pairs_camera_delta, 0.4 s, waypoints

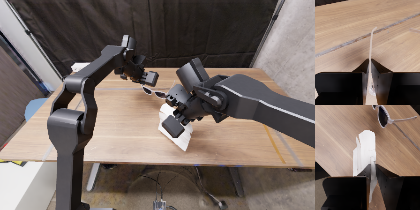R 83 34 468, -20 22 96, 71 -64 29, 7. L -58 -115 642, 38 20 90, 86 27 -43, 1. Camera 540, -1 -69 -73

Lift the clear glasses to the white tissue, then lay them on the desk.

R: position x=-51 y=-40 z=-19 rotation rx=+0.2 ry=-10.0 rz=-14.3 grip=-7 | L: position x=+58 y=+13 z=-38 rotation rx=+0.9 ry=+8.3 rz=+3.7 grip=-1
